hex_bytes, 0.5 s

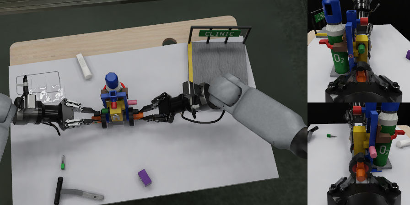R -44 1239 417, -83 55 -7, -8 0 100, 21. L -171 1216 407, 87 48 9, 10 2 -100, 24. Camera 1270, 0 94 35, 100 0 0

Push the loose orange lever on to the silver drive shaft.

800800800800800800FFF80A83F6DD7F0801801B8B
